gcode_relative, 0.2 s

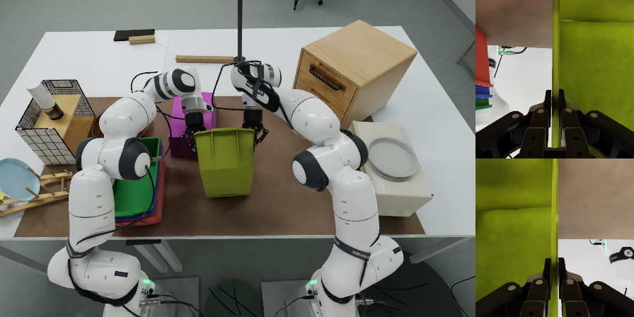R 465 -89 173, -71 4 -70, -3 -100 -2, 10. L 446 123 173, -85 -12 -51, 14 -99 0, 10. Camera -192 -17 1078, 56 -1 -83, -2 -100 0

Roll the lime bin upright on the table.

T1 G91 G1 X0.3 Y0.0 Z0.3 A0.0 B0.0 C0.0 S0.0
T2 G91 G1 X0.2 Y-0.2 Z-0.4 A0.0 B0.0 C0.0 S0.0
